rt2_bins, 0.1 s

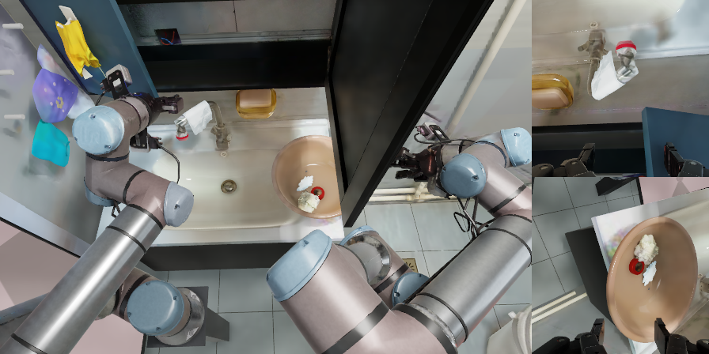R 342 -315 228, 33 46 -83, 26 80 55, 54. L 483 299 389, 80 -8 -59, 11 99 0, 72. Camera -98 32 1008, 48 1 -88, -2 -100 -2

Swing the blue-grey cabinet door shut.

0 128 128 128 128 128 128 95 132 127 128 128 128 129 46
